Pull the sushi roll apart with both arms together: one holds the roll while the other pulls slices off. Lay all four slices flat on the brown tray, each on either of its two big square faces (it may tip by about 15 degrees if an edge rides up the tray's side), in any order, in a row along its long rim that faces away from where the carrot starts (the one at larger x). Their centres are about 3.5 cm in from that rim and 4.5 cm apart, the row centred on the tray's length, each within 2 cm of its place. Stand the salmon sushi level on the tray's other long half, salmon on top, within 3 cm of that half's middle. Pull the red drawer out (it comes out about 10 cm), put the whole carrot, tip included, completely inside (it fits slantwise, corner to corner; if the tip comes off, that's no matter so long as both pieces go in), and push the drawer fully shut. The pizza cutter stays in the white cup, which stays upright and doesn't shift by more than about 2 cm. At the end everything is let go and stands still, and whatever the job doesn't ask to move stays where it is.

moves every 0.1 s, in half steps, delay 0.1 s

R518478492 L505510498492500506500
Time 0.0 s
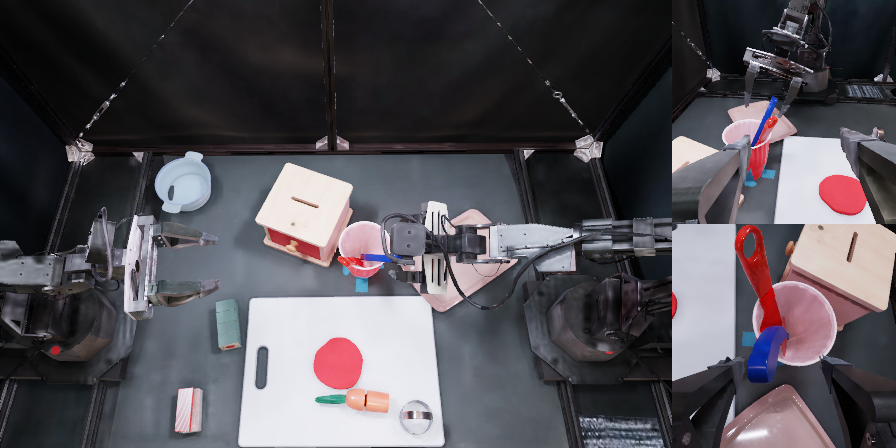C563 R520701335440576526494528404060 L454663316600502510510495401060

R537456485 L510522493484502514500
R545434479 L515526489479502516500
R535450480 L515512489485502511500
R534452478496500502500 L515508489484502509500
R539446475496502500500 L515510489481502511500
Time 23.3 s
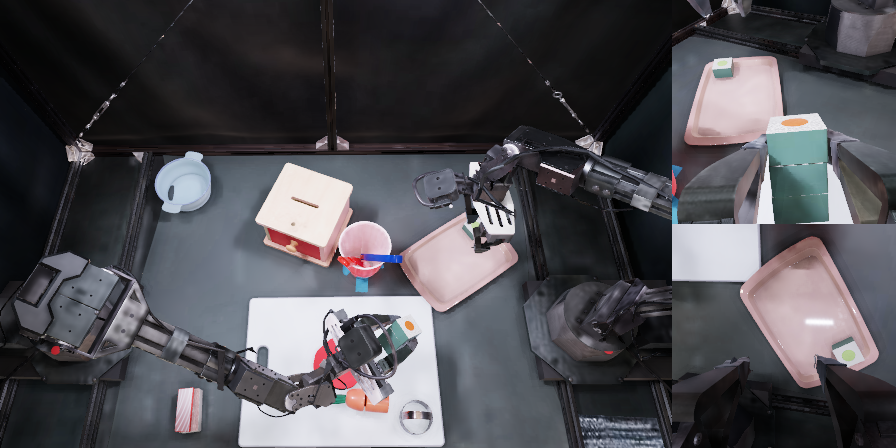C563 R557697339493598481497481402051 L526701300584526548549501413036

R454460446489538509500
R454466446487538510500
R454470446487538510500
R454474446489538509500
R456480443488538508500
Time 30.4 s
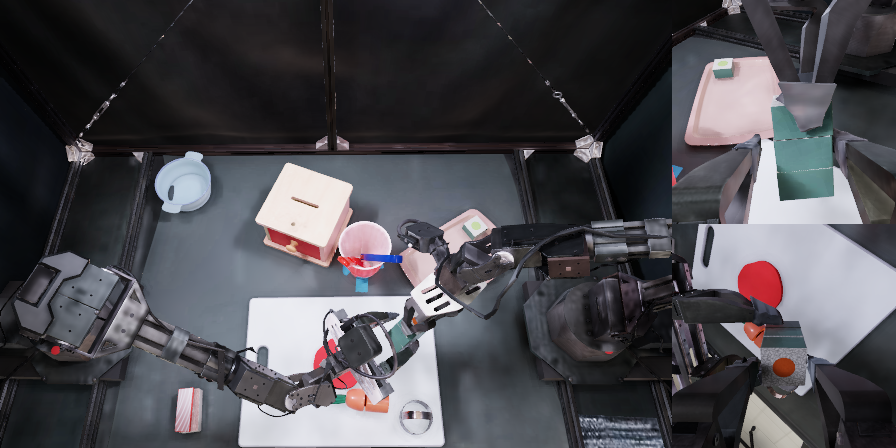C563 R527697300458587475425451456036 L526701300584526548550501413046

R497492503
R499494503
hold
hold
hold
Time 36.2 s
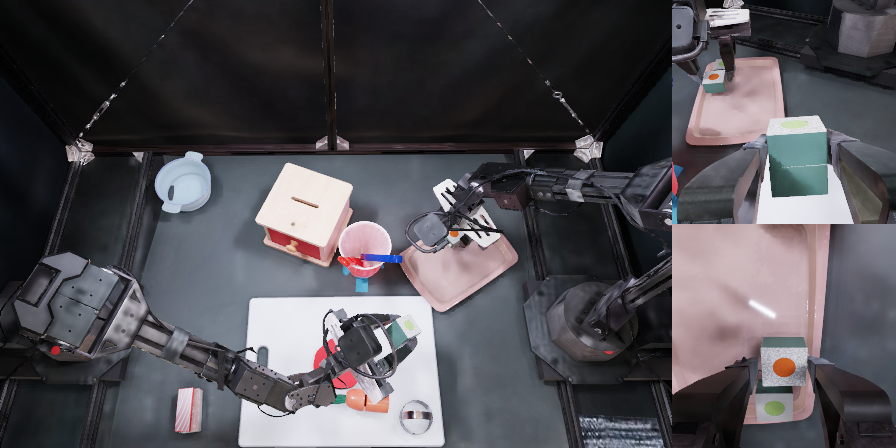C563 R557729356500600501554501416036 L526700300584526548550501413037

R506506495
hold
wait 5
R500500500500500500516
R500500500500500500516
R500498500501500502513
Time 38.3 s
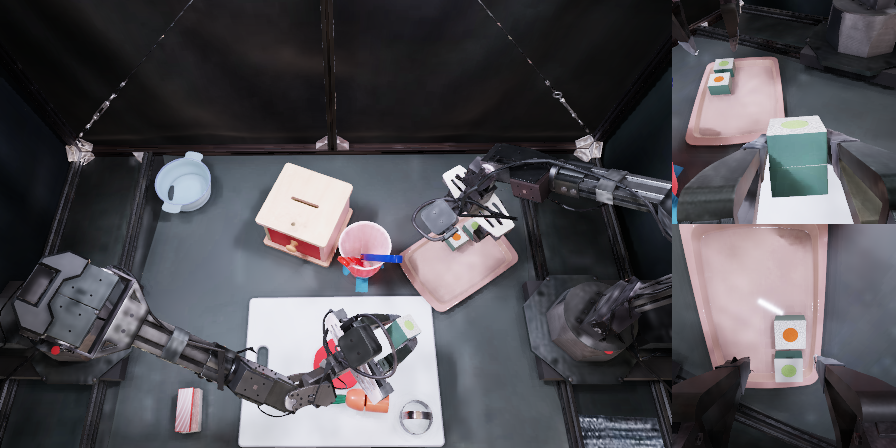C563 R559712353501600498548498413050 L526700300584526548550501413037

R472442453485540507500
R471448452485540505500
R471450452486540504500
R469452452487540506500
R469452452487538506500
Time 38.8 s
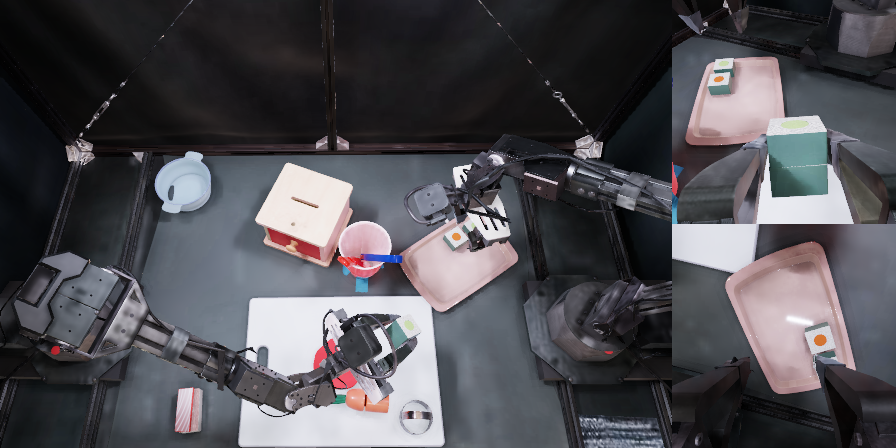C563 R555701342496599487517488402050 L526700300584526548550501413037

R468454453485540507500
R467456451485540507500
R467462451486540508500
R465466452488538508500
R464470450485538507500
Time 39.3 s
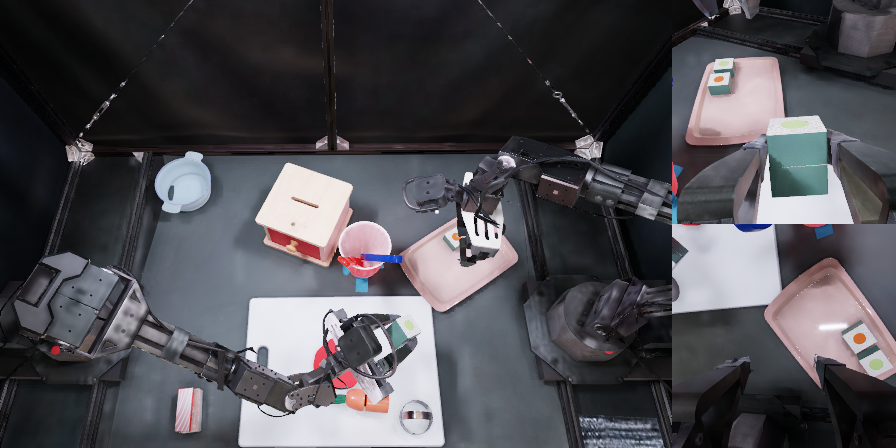C563 R550693332488597479485478404050 L526700300584526548550501413037

R464476450485540507500
R464482450485540507500
R463488449485540507500
R464490446485538505500
R465490448485538505500
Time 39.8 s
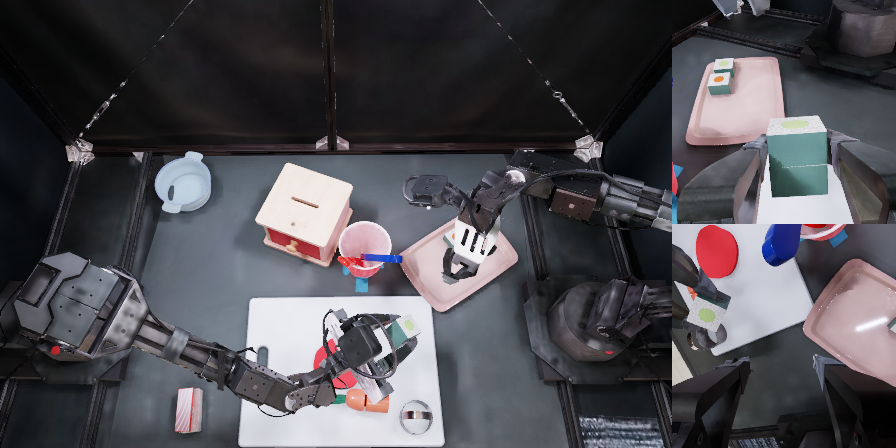C563 R543689322476594475456467417050 L526700300584526548550501413037

R466492450485538505500
R466492450485540505500
R465492448485540505500
R465490448487538506500
R460508446487536506500
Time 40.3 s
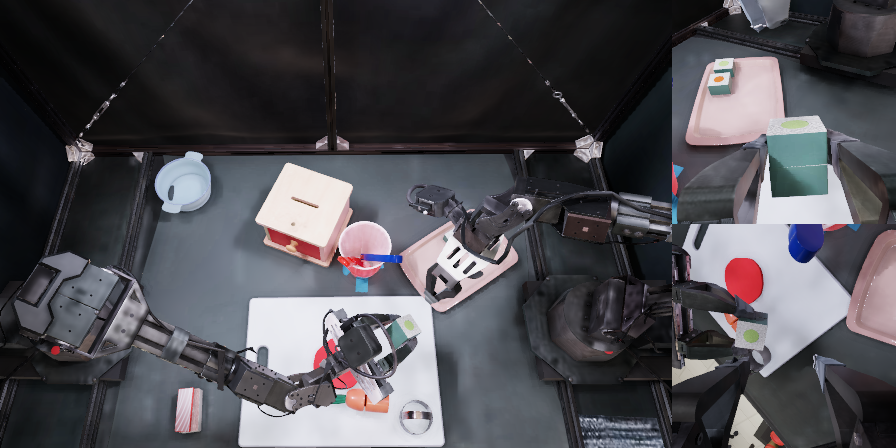C563 R536688311465590474433456440050 L526700300584526548550501413037

R454522448489532505500
R466524463493520503500
R471530476498508501500
R476538487
R479540488
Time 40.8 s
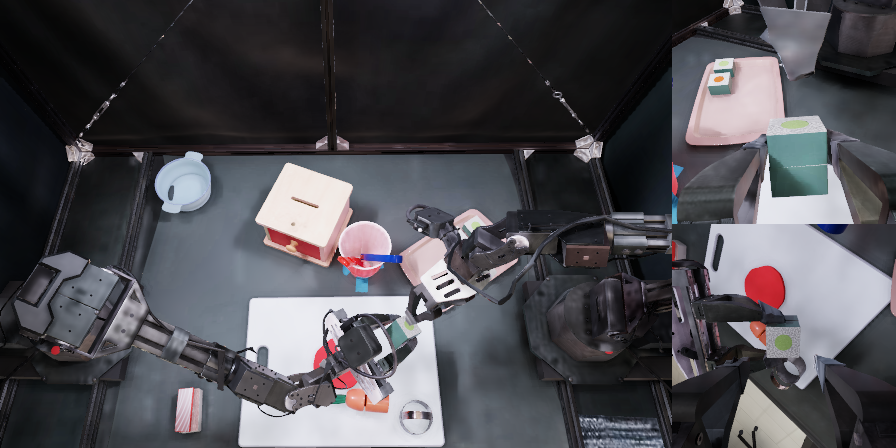C563 R529691303457587476425451457050 L526700300584526548550501413037

R482534489
R486528489
R487524491
R489522490499500498500
R490520492
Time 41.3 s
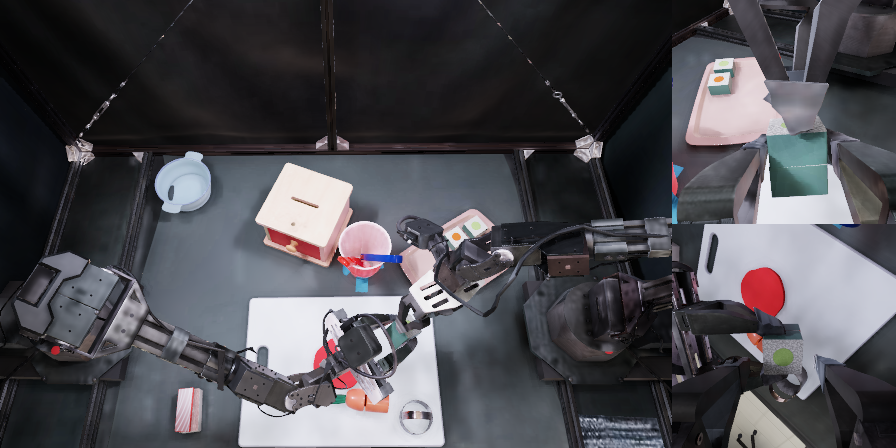C563 R526697302457587476425451457050 L526700300584526548550501413037

R490520492
R490520492
R492516493
R495510494
R498506495
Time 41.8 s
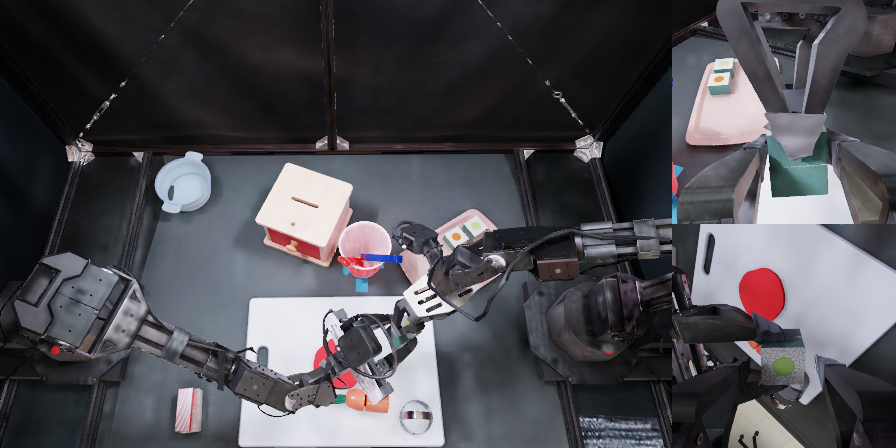C563 R524700301457587476424451457050 L526700300584526548550501413037

R498506495
R498506495
R496504495
R497502497
hold
hold
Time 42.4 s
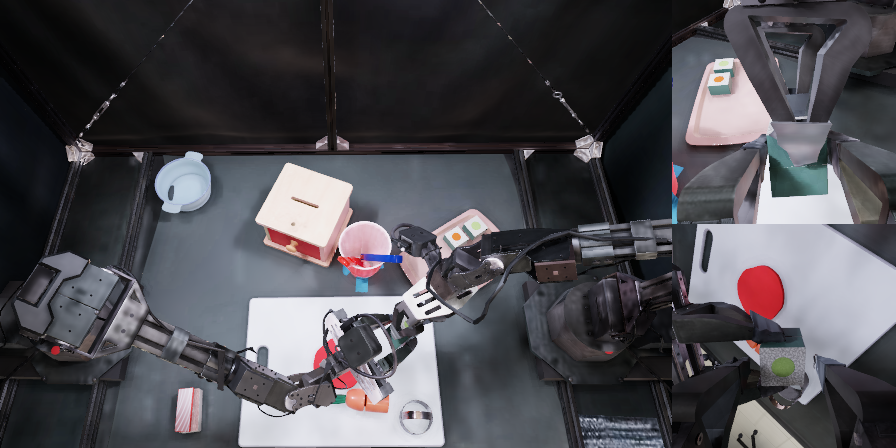C563 R524701300458587476424451457050 L526700300584526548550501413037

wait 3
R497496503
R498494505
R498494505
R499496503
R499498503
hold
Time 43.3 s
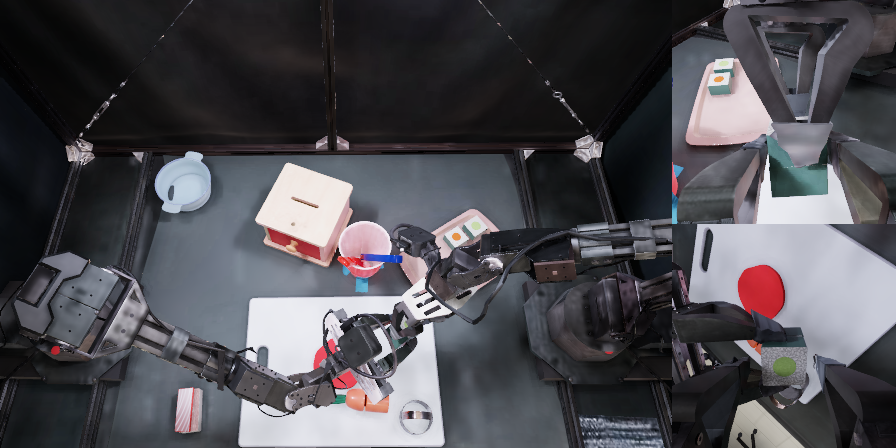C563 R524700300458587476424452457050 L526700300584526548550501413037

R499496503
hold
hold
R500498504
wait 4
R499498498501500502460
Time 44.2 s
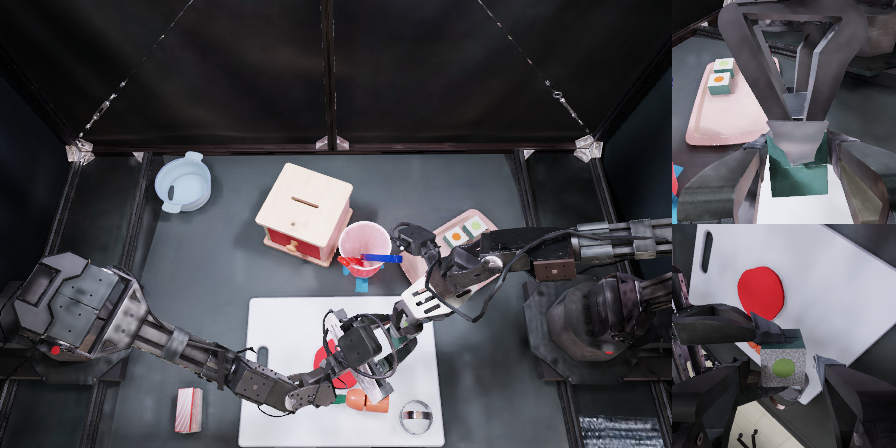C563 R524700301458587476424452457050 L526700300584526548550501413037

R500500500500500500460
R499500498500500500464
R500500500500500500465
R500500500500500500465
R500500500500500500465
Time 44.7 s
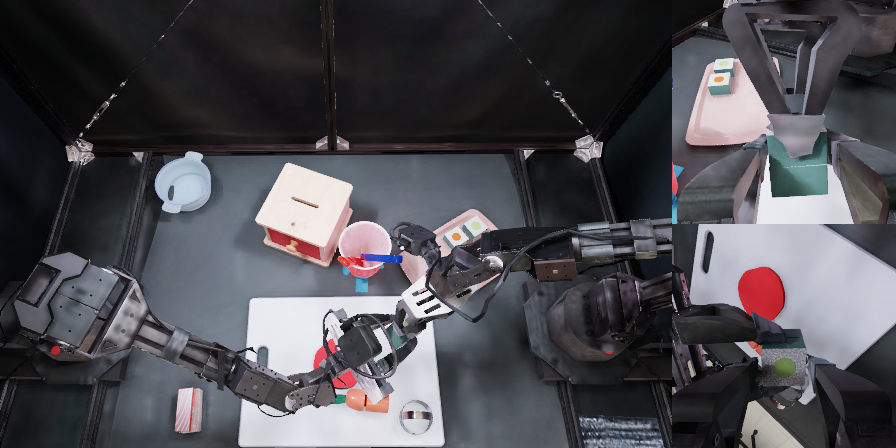C563 R524700301458587476424451457036 L526700300584526548550501413037

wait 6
R505492502 L501500502500500500514
R508486503 L502500499500500500510
R509482505 L500500500500500500508
R508482507
R508484507
R507484506
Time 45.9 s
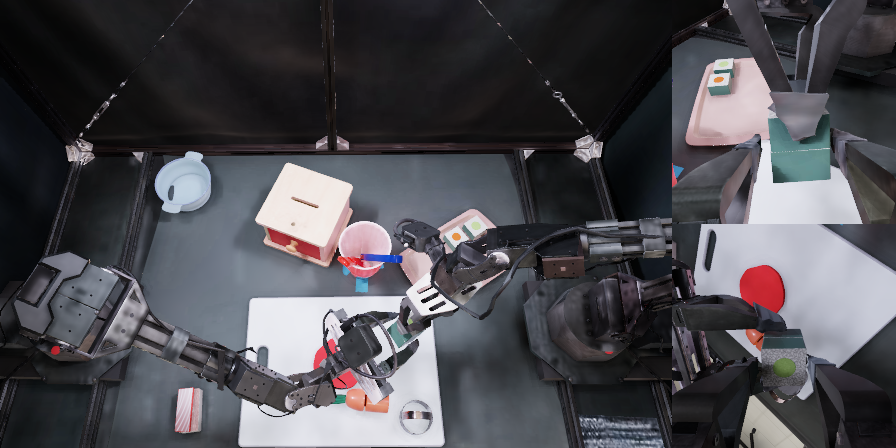C563 R526697301458587476424451456036 L526700300584526548550501413046

R505484506
R504490505
R502494504
hold
hold
